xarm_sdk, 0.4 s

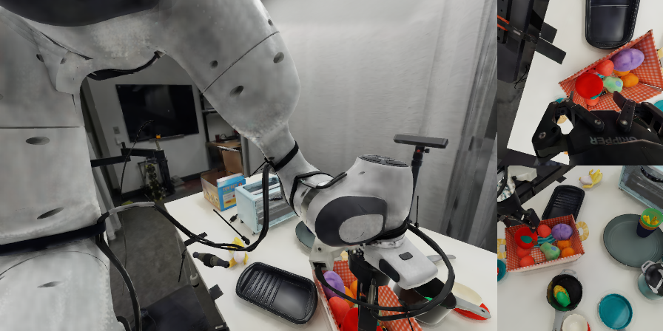R 453 -151 148, 1 1 -100, 90 44 2, 88. Camera 110 -280 590, 52 80 -29, 82 -56 -9
arm.set_servo_cartesian([453.2, -150.6, 147.6, 179.0, -0.3, 116.4])
arm.set_gripper_position(849)

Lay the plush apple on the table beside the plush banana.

arm.set_servo_cartesian([452.8, -154.9, 146.8, 180.1, 0.1, 115.7])
arm.set_gripper_position(847)
